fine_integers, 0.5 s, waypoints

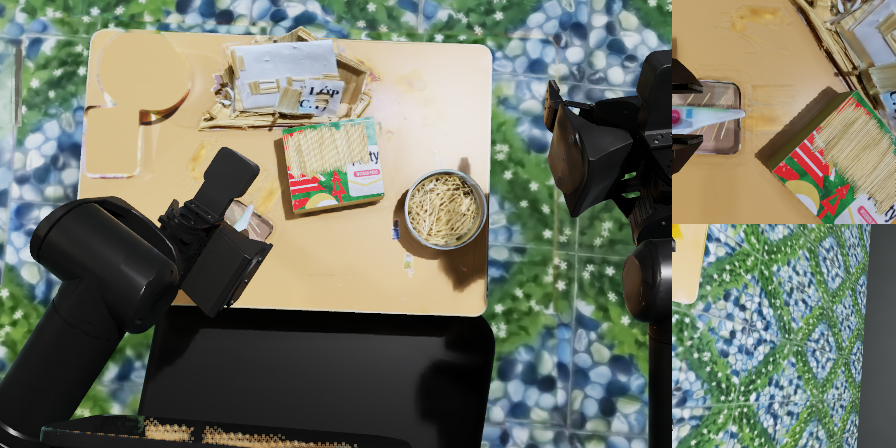R 458 -329 220, 80 12 -58, 15 -99 0, 105. L 265 121 76, 24 -15 -96, -53 -85 0, 32. Camera 190 -36 1012, 10 1 -100, 4 -100 0
45781,-32901,22027,-27246,-2071,-14005,10460,26454,12117,7592,29149,-8443,4207,3165

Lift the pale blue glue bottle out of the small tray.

45740,-32960,22001,-27226,-2071,-13992,10460,27483,10960,4007,28935,-8966,4138,3054
